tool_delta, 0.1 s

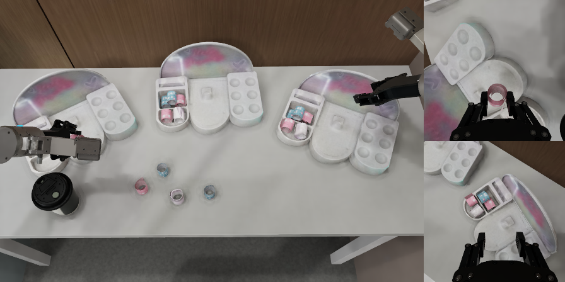R 319 604 429, -34 82 46, 81 1 58, 45. L -328 730 386, 19 86 47, -15 50 -85, 28. Camera 833, -1 89 46, 100 1 0

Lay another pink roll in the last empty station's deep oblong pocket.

R500500500500500500501 L460497496482492533488
